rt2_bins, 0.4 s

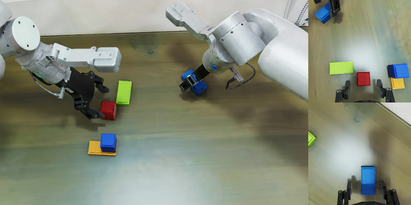R 556 -90 46, 25 18 -95, 58 -82 0, 58. L 500 135 65, -10 -51 -86, -98 18 1, 57. Camera 112 40 843, 44 -3 -90, -7 -100 0

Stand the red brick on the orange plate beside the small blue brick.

0 130 127 127 128 129 127 43 128 129 127 129 128 128 44
